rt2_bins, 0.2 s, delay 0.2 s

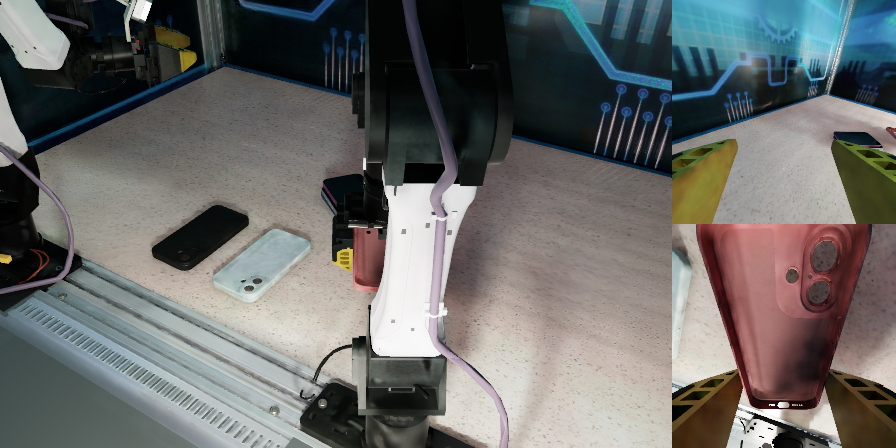R 199 -180 57, 3 4 -100, 52 -85 -2, 74. L 380 303 195, 76 -65 -4, -65 -76 6, 92. Camera -371 -460 556, 70 43 -57, 53 -85 1

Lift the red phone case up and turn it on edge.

0 136 138 139 153 109 141 164 128 128 128 128 128 128 0
